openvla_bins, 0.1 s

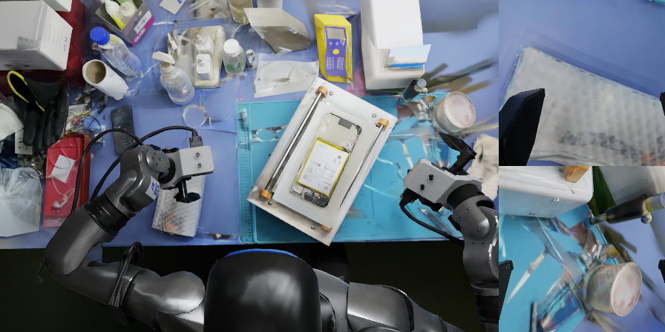R 311 -18 675, -16 -61 77, 41 -75 -51, 82. L -112 27 783, 39 19 90, 19 94 -28, 69. Camera 847, -8 -11 -99

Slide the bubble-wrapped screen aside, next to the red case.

128 128 128 128 128 128 255 130 130 128 130 131 133 219
